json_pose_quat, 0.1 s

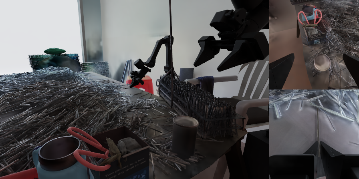R 367 -402 14, 69 8 -72, 12 -99 0, 1. L 351 446 283, 75 2 -66, 2 -100 0, 86. Camera 641 804 332, -24 -93 -27, -97 25 0
{"right": {"position": [0.367, -0.402, 0.014], "rotation": [0.024, -0.926, -0.054, -0.373], "gripper": 0.001}, "left": {"position": [0.351, 0.446, 0.283], "rotation": [0.005, -0.911, -0.010, -0.412], "gripper": 0.086}}

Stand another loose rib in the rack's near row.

{"right": {"position": [0.367, -0.402, 0.020], "rotation": [0.024, -0.926, -0.053, -0.374], "gripper": 0.000}}
